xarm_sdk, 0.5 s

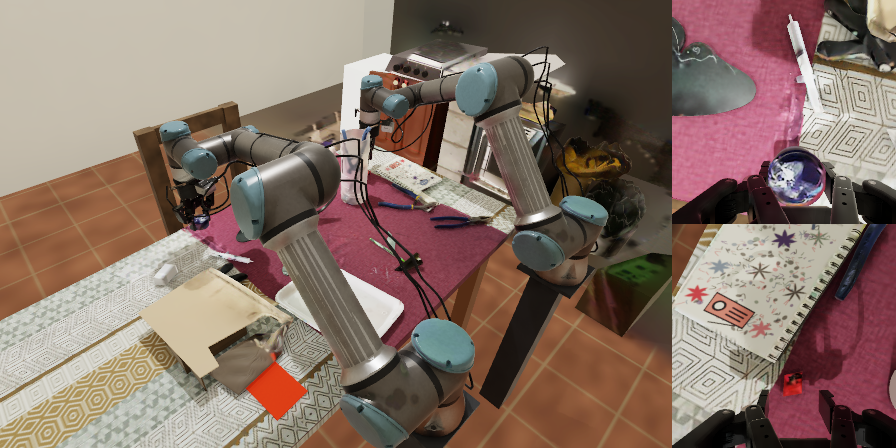R 747 -269 58, 0 0 -100, -51 86 0, 54. L 814 401 75, -1 0 -100, -26 97 0, 54. Camera -199 759 875, 57 -52 -63, -67 -74 0
right.set_servo_cartesian([746.8, -268.9, 57.9, -179.9, 0.2, -149.4])
right.set_gripper_position(524)
left.set_servo_cartesian([813.6, 401.3, 75.1, -179.9, -0.5, -164.8])
left.set_gripper_position(521)

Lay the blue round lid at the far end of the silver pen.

left.set_servo_cartesian([812.7, 400.9, 80.7, -179.9, -0.4, -164.6])
left.set_gripper_position(125)
